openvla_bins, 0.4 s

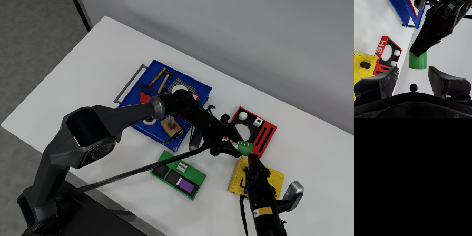R 208 130 628, 2 -69 72, -10 -72 -69, 55. L 178 87 664, 78 59 22, -35 69 -63, 39. Camera 835, 0 -39 -92

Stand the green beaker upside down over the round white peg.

128 129 129 128 128 128 138 128 129 129 128 127 128 0
